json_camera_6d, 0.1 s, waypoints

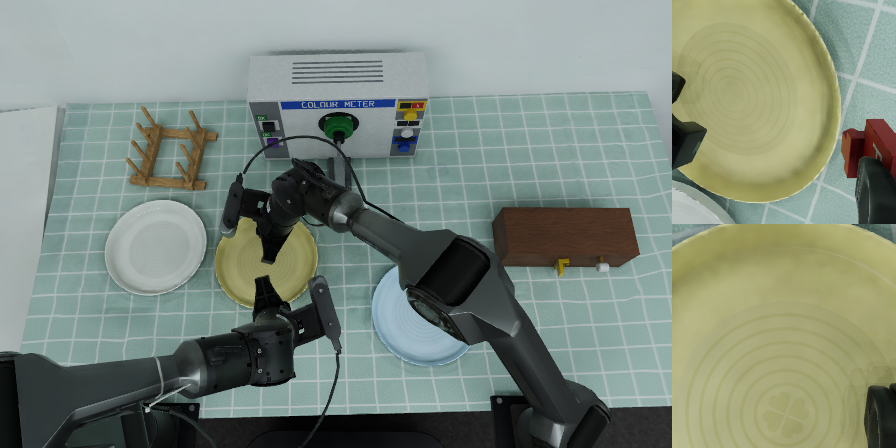R -126 18 887, -35 31 89, 15 -92 37, 0. L -91 145 770, -7 1 100, 24 97 1, 8. Camera 858, -2 -38 -92
{"right": {"position": [-0.126, 0.018, 0.887], "rotation": [-0.926, -0.261, -0.271, 0.148, -0.915, 0.374], "gripper": 0.000}, "left": {"position": [-0.091, 0.145, 0.770], "rotation": [0.968, -0.239, 0.074, 0.239, 0.971, 0.009], "gripper": 0.008}}

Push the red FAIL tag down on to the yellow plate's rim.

{"right": {"position": [-0.134, 0.025, 0.900], "rotation": [-0.925, -0.249, -0.288, 0.136, -0.923, 0.360], "gripper": 0.000}, "left": {"position": [-0.096, 0.146, 0.788], "rotation": [0.963, -0.257, 0.084, 0.257, 0.966, 0.012], "gripper": 0.000}}
